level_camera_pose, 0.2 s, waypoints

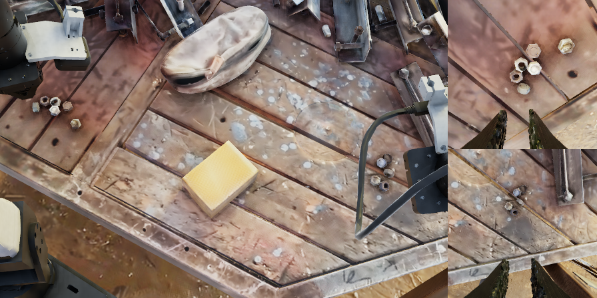R 276 558 214, 7 96 29, 99 -12 13, 22. L -227 638 367, 0 100 1, 30 1 -95, 21. Camera 696, 6 91 40, 100 -7 0
R569639303507596529599488513022 L443660342500600501530501405021

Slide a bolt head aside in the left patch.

R568648307501599513595495531021 L443660341500600499528499404021
